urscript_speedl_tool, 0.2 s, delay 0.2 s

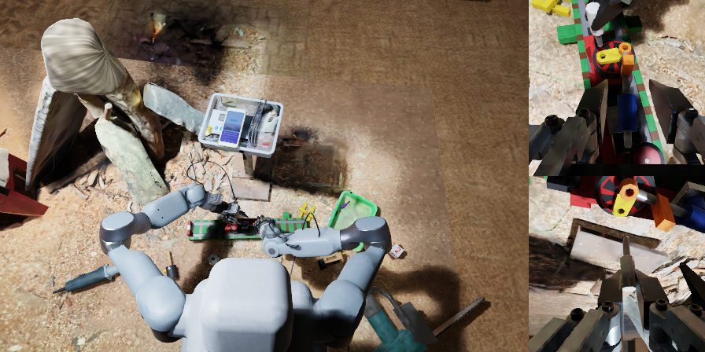R -22 1377 389, -22 78 59, -95 -2 -33, 11. L -88 1388 374, 70 69 -18, -18 -8 -98, 34. Camera 1568, 0 92 40, 100 0 0

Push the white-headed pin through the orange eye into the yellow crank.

speedl(in_tool([0.000, 0.000, 0.000, 0.00, 0.00, 0.00]), a=5) # right
rq_move(255) # right
speedl(in_tool([0.004, 0.002, 0.083, 0.05, 0.00, 0.01]), a=5) # left
rq_move(170) # left
